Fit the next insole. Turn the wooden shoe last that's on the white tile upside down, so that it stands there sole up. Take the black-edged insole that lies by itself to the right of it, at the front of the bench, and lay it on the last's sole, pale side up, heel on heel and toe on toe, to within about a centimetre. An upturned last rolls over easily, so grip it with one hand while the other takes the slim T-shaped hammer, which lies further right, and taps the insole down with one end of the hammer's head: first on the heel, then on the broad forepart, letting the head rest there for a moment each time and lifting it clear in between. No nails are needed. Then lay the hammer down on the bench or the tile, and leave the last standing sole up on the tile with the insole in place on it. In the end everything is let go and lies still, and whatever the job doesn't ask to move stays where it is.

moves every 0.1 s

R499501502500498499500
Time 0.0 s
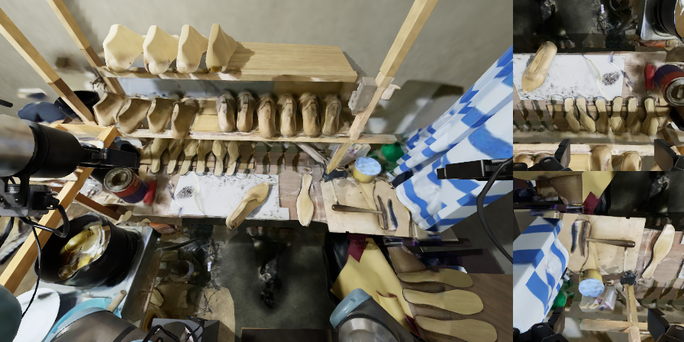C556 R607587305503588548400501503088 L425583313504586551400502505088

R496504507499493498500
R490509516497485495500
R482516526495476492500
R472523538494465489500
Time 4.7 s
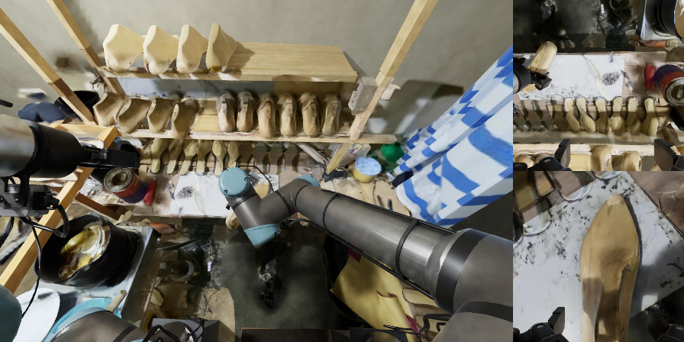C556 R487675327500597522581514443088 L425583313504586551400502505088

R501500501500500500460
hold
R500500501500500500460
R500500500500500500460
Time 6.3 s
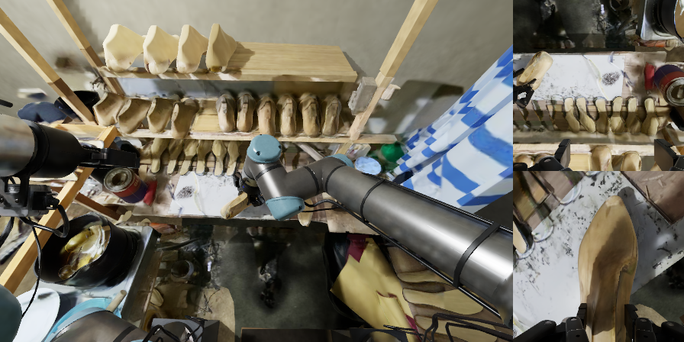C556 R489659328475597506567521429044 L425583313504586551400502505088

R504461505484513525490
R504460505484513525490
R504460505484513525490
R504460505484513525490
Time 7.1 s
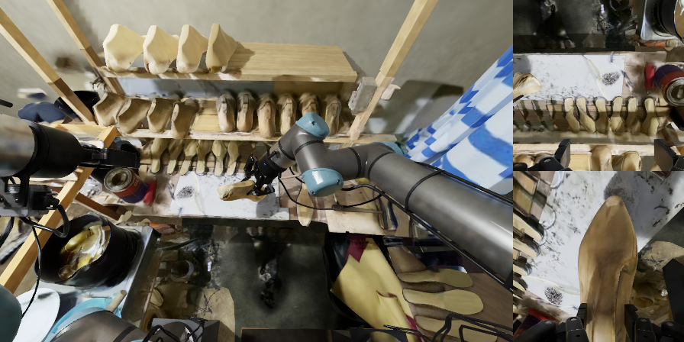C556 R491643330442581492543522413044 L425583313504586551400502505088

R500491501497503505490
R500495500499502503490
R500497500
R500498500
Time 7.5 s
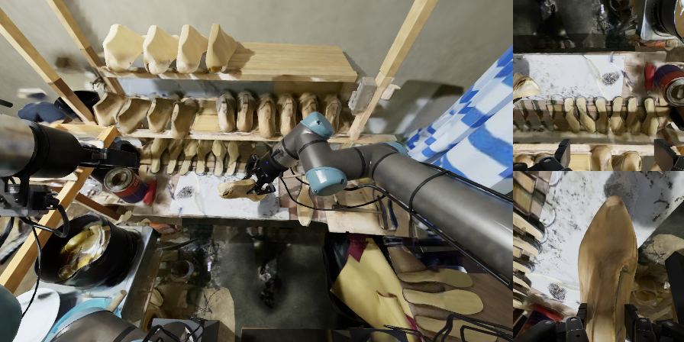C556 R491642330439579492541522411044 L425583313504586551400502505088

R500498500
R499498500
R499498500
R499498500
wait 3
L502502501
L506506505500503499500
L514513511501507499500
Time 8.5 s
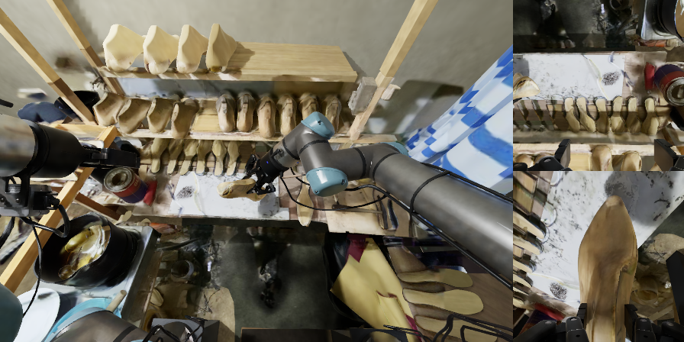C556 R491642330439579492540523411044 L426584314504586551400502506088

L523522518501513498500
L531531524502518497500
L538539529504523496500
L544546531506527495500
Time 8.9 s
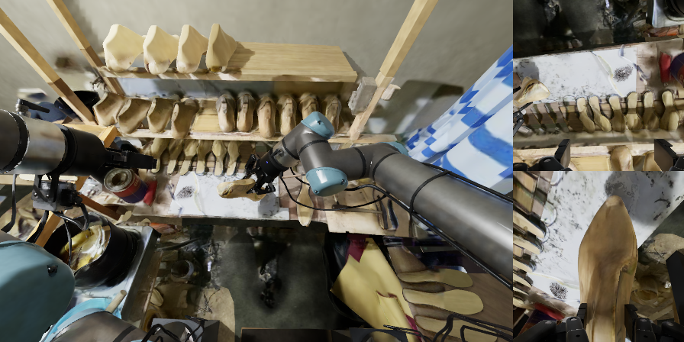C556 R491641330439579492540523411044 L433590319513585551402504519088

L548552531508531495500
L551555529510534495500
L551557524512536495500
L550557518515537495500
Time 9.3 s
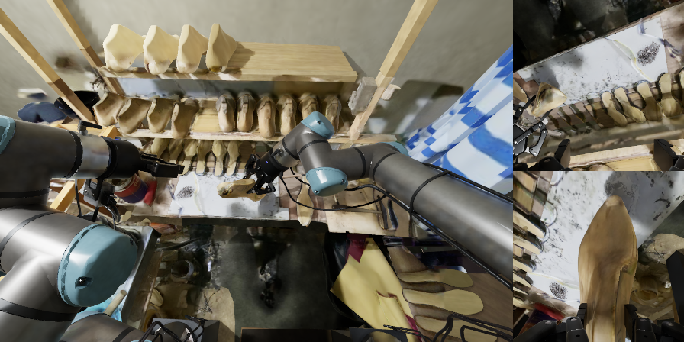C556 R491641330439579492540523411044 L445603326531580551411506545088

L547556510517538495500
L544554502520538495500
L540550494521537495500
L535545486522536496500
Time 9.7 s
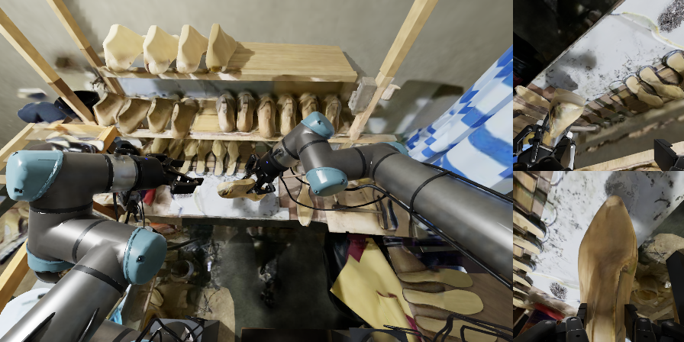C556 R491641330439579492540523411044 L456616328551570550430500571088

L531539480523533496500
L526533475522530497500
L522527473521526497500
L517521473519522497500
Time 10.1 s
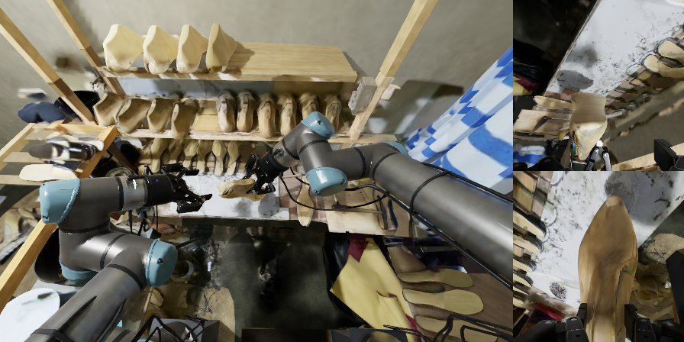C556 R491641330439579492540523411044 L463624323565560547451487586088

L513516476516518498500
L509511482512513498500
L505507488508508499500
L503504493504505499500
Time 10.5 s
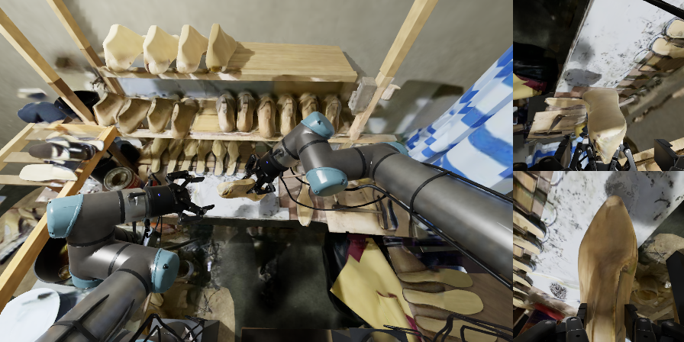C556 R491642330439579492540523411044 L466627318572553545461478589088

L501503496502502500500
L501502498
hold
hold
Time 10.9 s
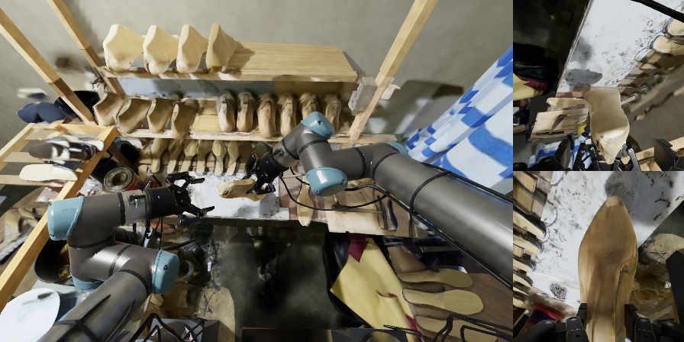C556 R491642330439579492540523411044 L466628318572553544462477590088

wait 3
L508506507
L527519521
L546533533
L552537534
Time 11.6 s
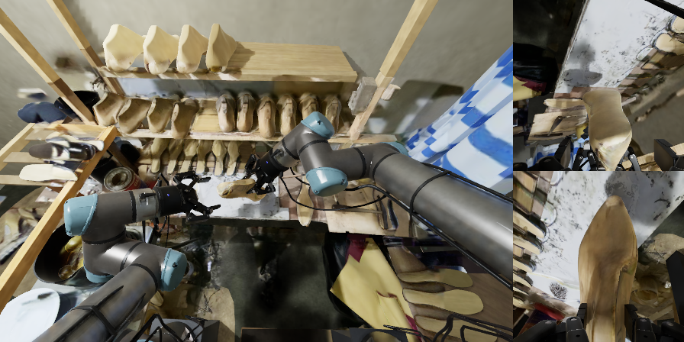C556 R491642330439579492540523411044 L471632322572553544462477590088

L543529527
L529520517
L516511510
L508505505
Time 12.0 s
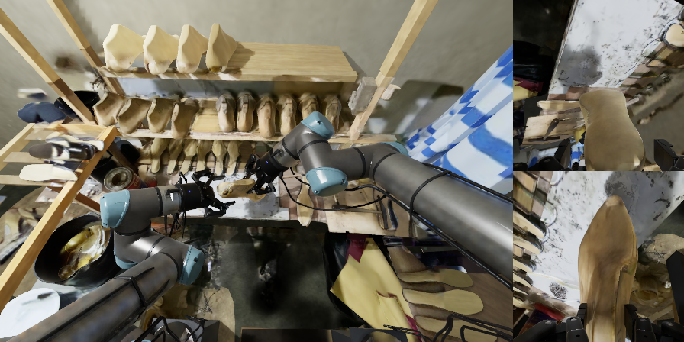C556 R491642330439579492540523411044 L480637326572553544462477590088

L504502503
L502501502
hold
hold
hold
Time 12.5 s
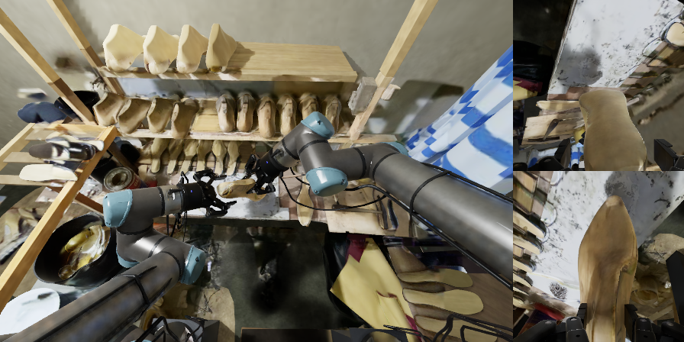C556 R491642330439579492540523411044 L480638327572553544462477590088

L500500501500500500460
L500500501500500500460
L500500501500500500460
hold
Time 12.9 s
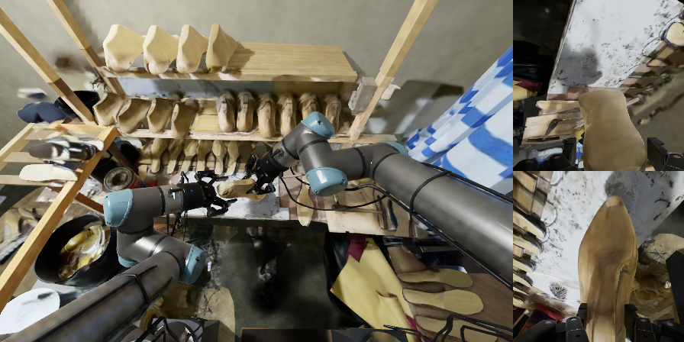C556 R491642330439579492540523411044 L480638327572553544462477590069

L500500500500500500460
L499500500500500500460
L499500499500500500460
L499500499500500500460
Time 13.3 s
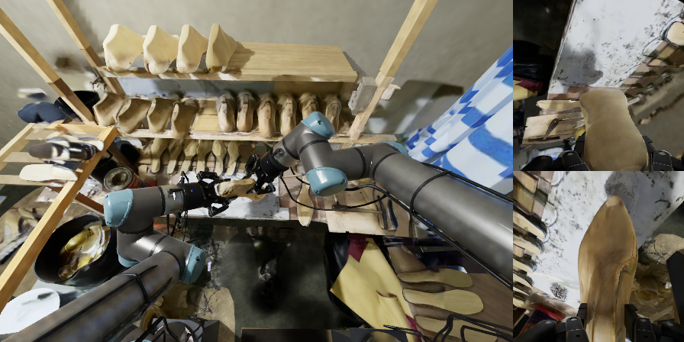C556 R491642331439579492540523411044 L481638327572553544462477590059

R500500499499499500540 L499500499500500500460
R500500499500499500540
R500500499500499500540
R500500499500500500540
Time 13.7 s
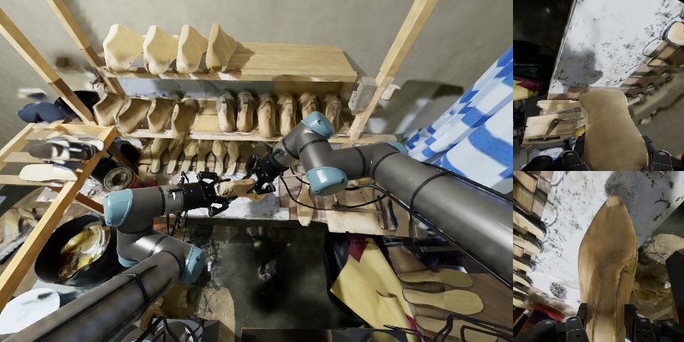C556 R491642330439579492541523411051 L481638327573553544462477590059

R507491500500500500540
R513483501500500500529
R527465503500500500515
R538450505500500500505
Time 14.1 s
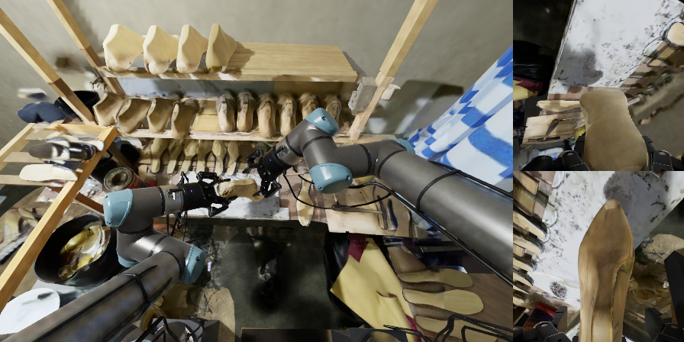C556 R494638331439579492541522411084 L480638327572553544462477590059

R545439499500500500505
R549434493
R543440485
R536449480
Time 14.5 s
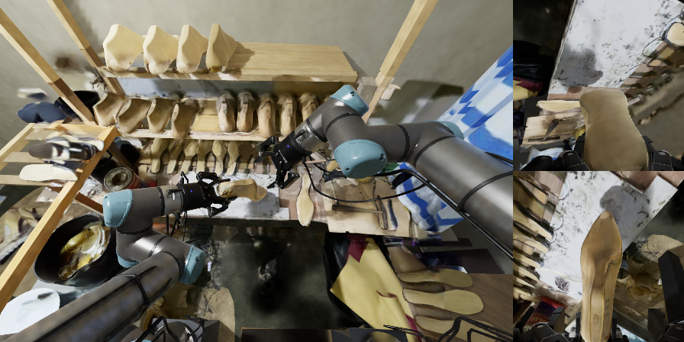C556 R504624330439579492541522411088 L480638327572553544462477590059

R525464483509489501500
R515478488517478502500
R508487493525468503500
R504493496531461504500
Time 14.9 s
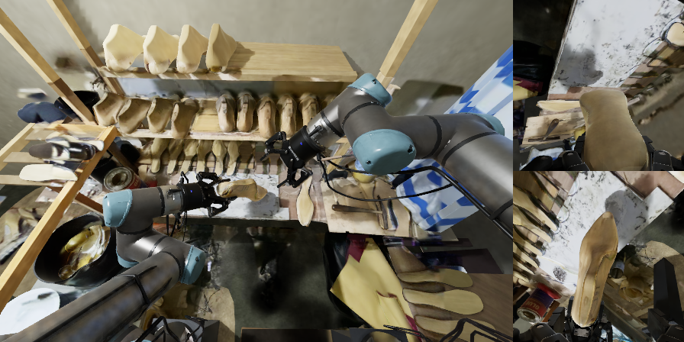C556 R509617326439579491553533422088 L480638327572553544462477590059

R502496498525468503500
R502498499518478502500
R501499500510487501500
R501499500505494500500
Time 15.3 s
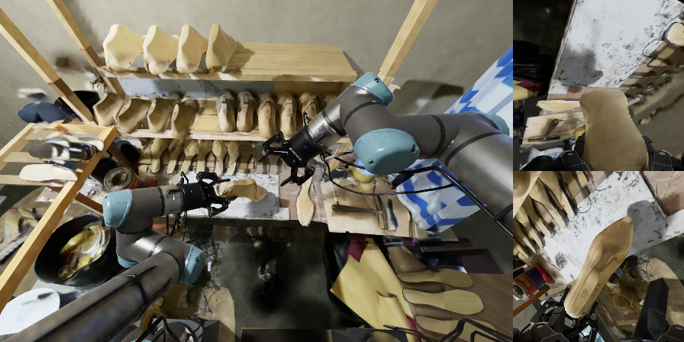C556 R509616326439579492567546442088 L480638327572553544462477590059

R501500500502497500500
hold
hold
hold
